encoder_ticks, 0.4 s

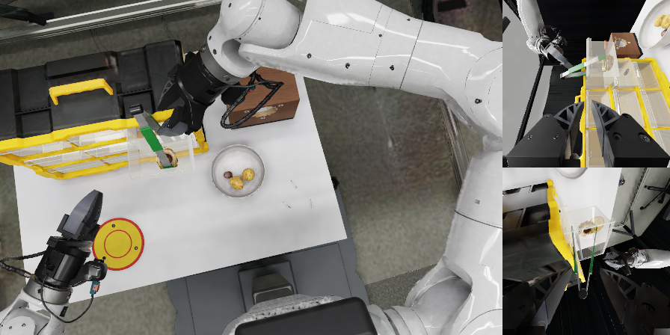R joints 22 -68 -24 -84 -80 -36 -39, 405 133 368, -15 70 -70, -95 10 30, 50. L joints 158 -50 -129 -121 52 -37 27, 306 291 291, 82 -58 0, 0 0 -100, 22. Camera 155 31 1025, 19 -4 -98, -21 -98 0
2299,1273,1772,1089,1143,1636,1610,50,3847,1483,584,673,2634,1627,2351,22

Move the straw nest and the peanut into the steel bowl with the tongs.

2296,1270,1771,1090,1141,1638,1610,51,3847,1483,584,673,2634,1627,2351,21
